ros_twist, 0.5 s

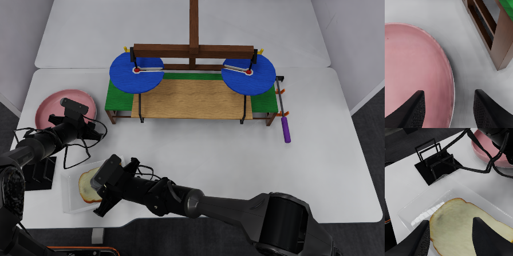R 212 234 144, 31 79 -54, 88 -45 -15, 39. L 430 333 71, 66 -7 -75, -33 -92 -20, 42. Camera 13 6 849, 45 -2 -89, -1 -100 2

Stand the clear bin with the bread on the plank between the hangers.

right_twist: {linear: {x: -0.076, y: 0.139, z: -0.086}, angular: {x: -0.27, y: -0.34, z: 1.10}}
right_gripper: {position: 0.040}
left_twist: {linear: {x: 0.000, y: 0.000, z: 0.000}, angular: {x: 0.00, y: 0.00, z: 0.00}}
left_gripper: {position: 0.042}
